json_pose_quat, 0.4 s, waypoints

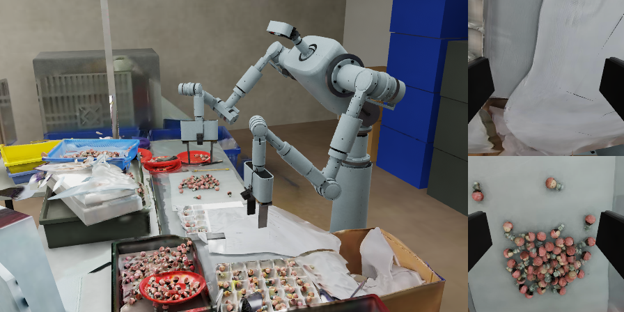R 499 -126 155, 5 18 -98, 97 -25 1, 88. L 456 407 134, 1 -1 -100, 1 -100 1, 88. Camera 999 1680 857, -32 -88 -34, -94 34 0
{"right": {"position": [0.499, -0.126, 0.155], "rotation": [0.054, -0.787, -0.610, -0.075], "gripper": 0.088}, "left": {"position": [0.456, 0.407, 0.134], "rotation": [0.006, 1.000, 0.005, 0.006], "gripper": 0.088}}

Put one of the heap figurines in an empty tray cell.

{"right": {"position": [0.420, -0.136, 0.071], "rotation": [0.062, -0.806, -0.582, -0.090]}, "left": {"rotation": [0.006, 1.000, 0.006, 0.006]}}
